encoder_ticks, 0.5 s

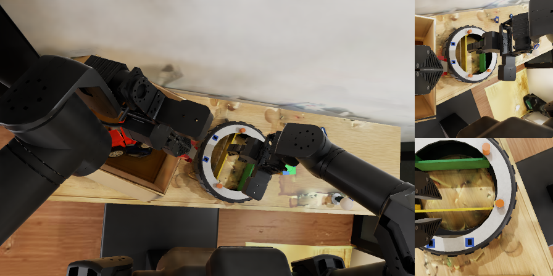R joints 23 -173 -15 -125 -38 -21 31, 320 -117 144, -2 1 -100, 37 93 0, 30. L joints 6 137 29 -111 85 10 -77, 314 113 419, -20 -54 -82, -94 34 0, 0. Camera 277 230 1019, 9 -27 -96, 8 -96 28
2306,85,1879,621,1621,1804,2397,30,2116,3610,2380,788,3013,2166,1170,0

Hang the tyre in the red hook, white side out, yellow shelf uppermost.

2321,136,1819,591,1643,1871,2444,30,2116,3610,2380,788,3013,2166,1170,0
